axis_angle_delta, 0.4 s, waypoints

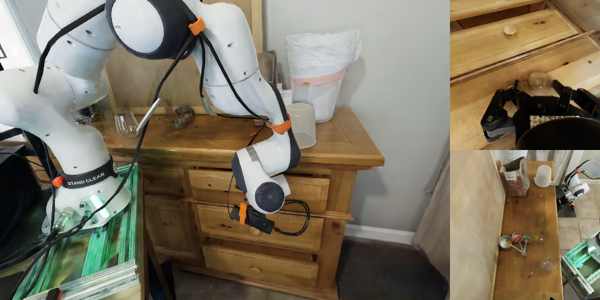R 478 13 -182, 22 78 -59, -75 52 40, 87. Camera 207 -601 352, 25 85 -46, 94 -33 -10

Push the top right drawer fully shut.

position: 1.3 2.0 0.5; rotation: 0.74 0.26 -0.62 2.5; gripper: 8.7
